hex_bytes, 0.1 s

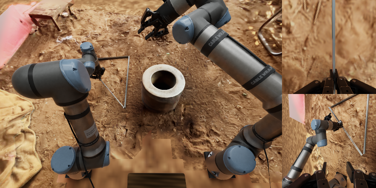R 6 415 574, -71 70 0, 70 71 0, 44. L -335 894 693, 0 100 0, 77 0 64, 5. Camera 941, -1 85 52, 100 1 0

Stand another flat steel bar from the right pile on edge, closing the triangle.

8008008008008008007F6800800813800800800FED
